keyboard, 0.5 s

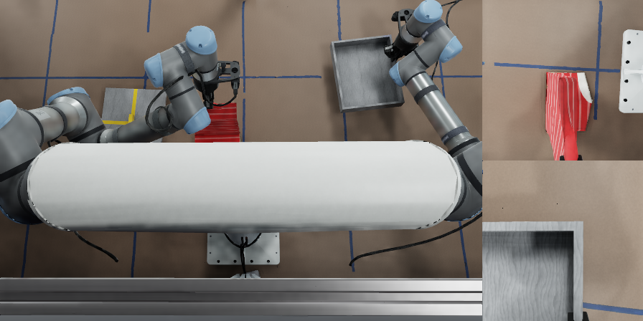R 568 1492 779, -1 100 -1, 99 1 10, 9. L -113 1275 509, 0 98 -18, 4 -18 -98, 12. Camera 1602, -1 97 24, 100 1 0

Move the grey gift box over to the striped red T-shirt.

R> a116 f21 w26 l1 x9 L> x12
